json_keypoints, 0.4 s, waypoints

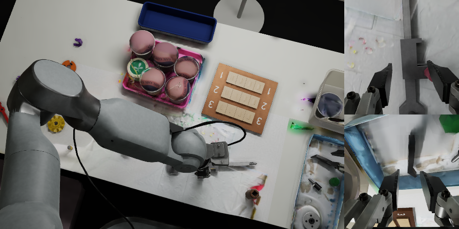R 413 -377 61, 10 39 -92, -97 22 -1, 29. L 304 -21 57, 7 -20 -98, -96 -29 0, 45. Camera 142 42 1317, 22 6 -97, 26 -97 0
{"right": {"points": [401.0, -423.2, 170.7, 436.7, -382.4, 60.9, 388.7, -371.5, 60.4]}, "left": {"points": [296.3, 3.1, 174.7, 273.2, -30.4, 57.3, 335.0, -11.6, 57.6]}}

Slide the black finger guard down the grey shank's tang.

{"right": {"points": [400.8, -414.8, 147.3, 435.6, -371.8, 38.1, 388.6, -361.5, 37.8]}, "left": {"points": [296.6, -5.2, 150.8, 273.4, -37.4, 33.2, 334.5, -19.1, 33.4]}}
